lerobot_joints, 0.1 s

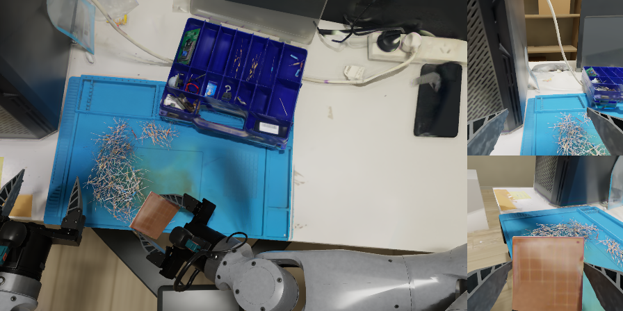R joints -53 -40 -13 -127 37 10 -34, 246 77 52, 52 73 -44, 84 -52 13, 71. L joints 159 -74 -105 -144 -19 1 -4, 289 227 147, 96 -13 -25, -14 -99 -1, 83. Camera 137 -16 858, 26 -6 -96, -2 -100 6
{"right_j1.pos": -52.7, "right_j2.pos": -39.9, "right_j3.pos": -12.6, "right_j4.pos": -127.4, "right_j5.pos": 37.1, "right_j6.pos": 9.6, "right_j7.pos": -34.0, "right_grip.pos": 86, "left_j1.pos": 158.5, "left_j2.pos": -73.9, "left_j3.pos": -104.8, "left_j4.pos": -143.9, "left_j5.pos": -19.0, "left_j6.pos": 1.0, "left_j7.pos": -3.5, "left_grip.pos": 100}

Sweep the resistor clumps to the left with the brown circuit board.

{"right_j1.pos": -51.5, "right_j2.pos": -46.0, "right_j3.pos": -10.4, "right_j4.pos": -123.6, "right_j5.pos": 39.8, "right_j6.pos": 12.3, "right_j7.pos": -33.8, "right_grip.pos": 37, "left_j1.pos": 158.5, "left_j2.pos": -73.9, "left_j3.pos": -104.8, "left_j4.pos": -143.9, "left_j5.pos": -19.0, "left_j6.pos": 1.0, "left_j7.pos": -3.5, "left_grip.pos": 100}
